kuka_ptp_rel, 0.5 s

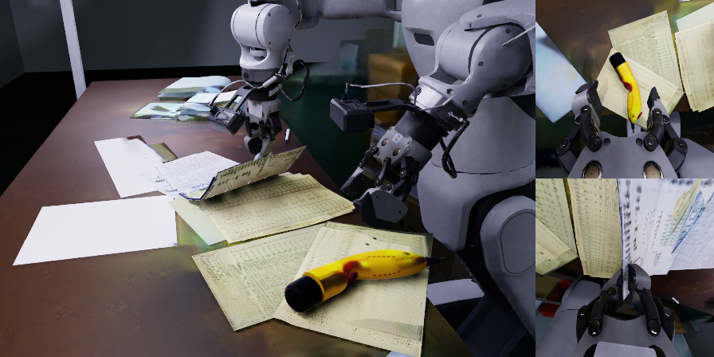R joints 6 -75 -5 -80 1 37 85, 423 -21 116, 0 0 -100, 51 -86 0, 8. L joints 35 4 -25 -142 -2 45 -33, 351 300 152, 58 -3 -81, -5 -100 0, 79. Camera 585 811 433, -19 -90 -40, -98 20 0

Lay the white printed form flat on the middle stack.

R: PTP_REL {A1 -1.67, A2 -12.76, A3 -4.42, A4 6.15, A5 7.10, A6 11.66, A7 -8.25}
R: GRIP(0.0)
L: GRIP(79.7)
